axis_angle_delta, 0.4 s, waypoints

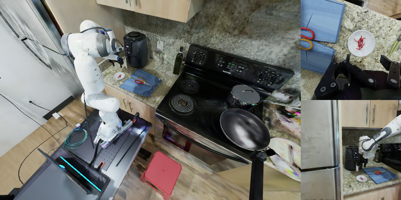R 486 261 138, 0 1 -100, -19 98 1, 80. Camera -260 -488 881, 54 27 -80, 44 -90 -1

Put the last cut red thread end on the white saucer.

done
